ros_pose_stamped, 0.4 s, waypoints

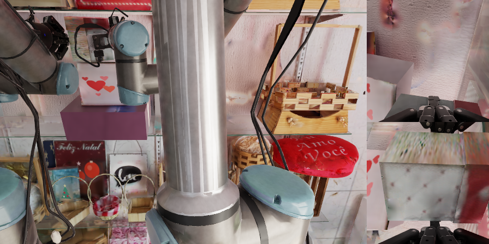R 550 119 351, 95 32 -8, 5 11 99, 0. L 543 259 346, 94 -31 -13, 18 12 98, 1. Camera -338 -59 421, 92 -5 -38, -5 -100 1
right_pose: {position: {x: 0.5502, y: 0.1190, z: 0.3511}, orientation: {x: 0.401, y: 0.615, z: 0.532, w: 0.422}}
right_gripper: {position: 0.0001}
left_pose: {position: {x: 0.5431, y: 0.2590, z: 0.3462}, orientation: {x: 0.570, y: 0.492, z: 0.341, w: 0.563}}
left_gripper: {position: 0.0006}

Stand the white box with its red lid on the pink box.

right_pose: {position: {x: 0.5822, y: 0.1147, z: 0.3519}, orientation: {x: 0.400, y: 0.616, z: 0.532, w: 0.421}}
right_gripper: {position: 0.0004}
left_pose: {position: {x: 0.5772, y: 0.2525, z: 0.3460}, orientation: {x: 0.570, y: 0.491, z: 0.341, w: 0.563}}
left_gripper: {position: 0.0000}
